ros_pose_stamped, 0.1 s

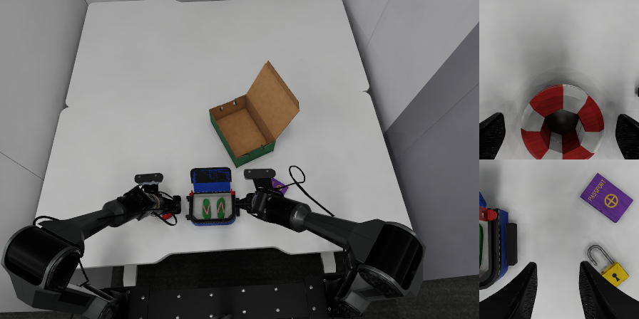R 246 -104 113, 34 -1 -94, -2 -100 0, 31. L 272 197 38, 27 -1 -96, -1 -100 0, 90. Camera -21 -36 939, 44 -2 -90, -5 -100 -1
right_pose: {position: {x: 0.2461, y: -0.1037, z: 0.1129}, orientation: {x: 0.985, y: -0.010, z: 0.171, w: 0.002}}
right_gripper: {position: 0.0312}
left_pose: {position: {x: 0.2716, y: 0.1974, z: 0.0384}, orientation: {x: 0.991, y: -0.005, z: 0.135, w: 0.002}}
left_gripper: {position: 0.0903}

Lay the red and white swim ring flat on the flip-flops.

right_pose: {position: {x: 0.2467, y: -0.1228, z: 0.1108}, orientation: {x: 0.983, y: -0.011, z: 0.181, w: 0.000}}
right_gripper: {position: 0.0298}
left_pose: {position: {x: 0.2707, y: 0.1962, z: 0.0292}, orientation: {x: 0.991, y: -0.011, z: 0.133, w: 0.001}}
left_gripper: {position: 0.0900}
